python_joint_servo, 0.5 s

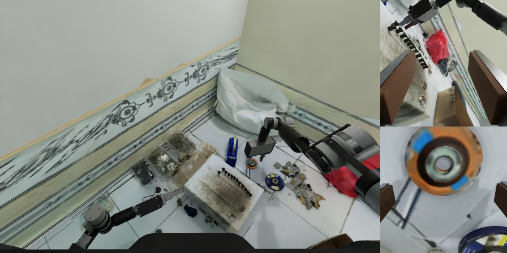R joints 161 -93 -131 11 41 68 -17, 682 -367 53, -10 -2 -100, 23 -97 0, 74. L joints -68 -97 115 -102 -80 42 32, 429 51 239, 43 -90 -1, -38 -19 90, 38. Torso joints 99. Base. Camera 134 -1 968, 67 1 -75, 0 -100 -1
right.servo_j([2.809, -1.623, -2.289, 0.190, 0.721, 1.189, -0.304])
right.gripper.move(0.074)
left.servo_j([-1.191, -1.688, 2.000, -1.781, -1.396, 0.741, 0.565])
left.gripper.move(0.038)
torso.move(0.099)
base.move(0.000, 0.000, 0.000)

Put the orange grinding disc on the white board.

right.servo_j([2.829, -1.623, -2.291, 0.180, 0.717, 1.242, -0.294])
left.servo_j([-1.177, -1.673, 2.044, -1.880, -1.297, 0.716, 0.436])
left.gripper.move(0.039)
torso.move(0.075)
base.move(0.000, 0.000, 0.001)
